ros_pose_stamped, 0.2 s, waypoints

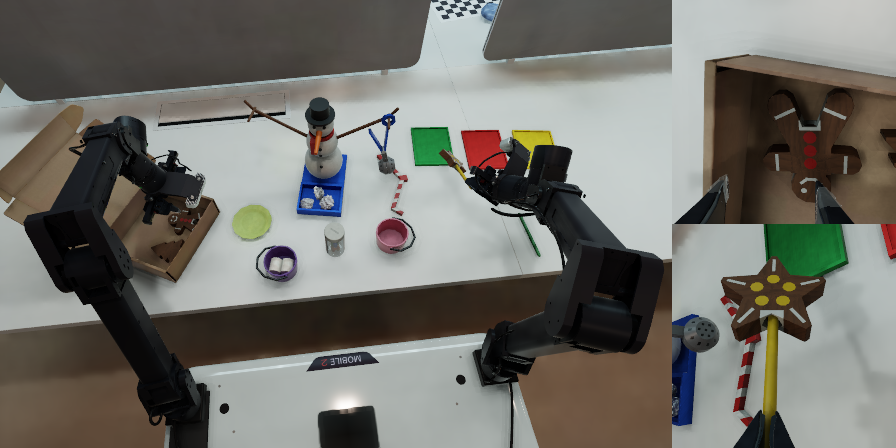R 368 -331 117, 68 37 -63, -17 -75 -64, 6. L 424 328 84, 11 -17 -98, -93 32 -16, 44. Camera -101 5 824, 49 -3 -87, -11 -99 -2
right_pose: {position: {x: 0.3679, y: -0.3313, z: 0.1171}, orientation: {x: -0.879, y: 0.203, z: -0.322, w: 0.288}}
right_gripper: {position: 0.0062}
left_pose: {position: {x: 0.4241, y: 0.3276, z: 0.0836}, orientation: {x: 0.575, y: -0.811, z: 0.102, w: 0.003}}
left_gripper: {position: 0.0441}

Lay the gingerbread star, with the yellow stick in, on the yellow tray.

right_pose: {position: {x: 0.3781, y: -0.3654, z: 0.1072}, orientation: {x: -0.885, y: 0.177, z: -0.356, w: 0.243}}
right_gripper: {position: 0.0000}
left_pose: {position: {x: 0.4191, y: 0.3604, z: 0.0705}, orientation: {x: 0.596, y: -0.803, z: 0.022, w: 0.003}}
left_gripper: {position: 0.0430}
